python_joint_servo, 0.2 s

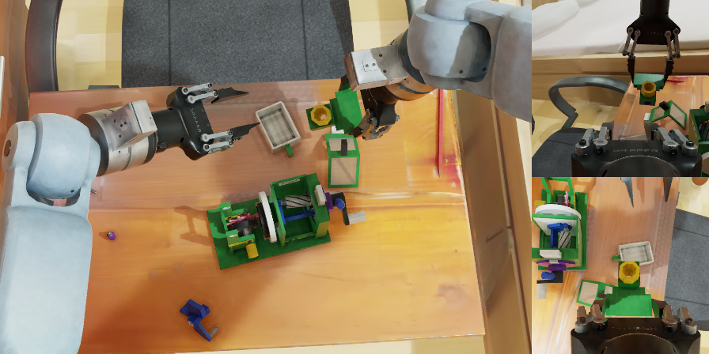R joints 21 49 -84 84 25 -20 -35, 510 -139 122, 14 26 -95, 97 17 19, 62. L joints 50 -82 -24 -87 28 5 64, 505 1 157, 38 -74 -55, -92 -30 -23, 43. Camera 102 -2 1099, 31 -2 -95, -5 -100 0
right.servo_j([0.367, 0.862, -1.466, 1.463, 0.430, -0.343, -0.617])
right.gripper.move(0.062)
left.servo_j([0.878, -1.438, -0.416, -1.523, 0.487, 0.095, 1.112])
left.gripper.move(0.043)

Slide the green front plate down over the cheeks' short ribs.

right.servo_j([0.372, 0.926, -1.446, 1.448, 0.400, -0.354, -0.636])
right.gripper.move(0.051)
left.gripper.move(0.044)
